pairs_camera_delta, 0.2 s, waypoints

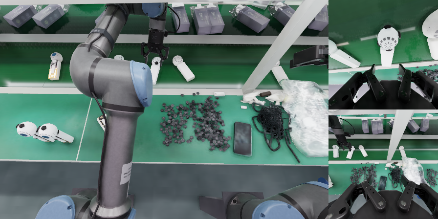R 374 -115 426, 3 -2 100, 100 1 -3, 88. L -57 -240 877, -13 83 55, 98 20 -7, 74. Camera 752, -1 -44 -90

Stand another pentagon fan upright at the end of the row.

L: position x=+0 y=+8 z=+8 rotation rx=+0.1 ry=+0.0 rz=+0.0 grip=-1
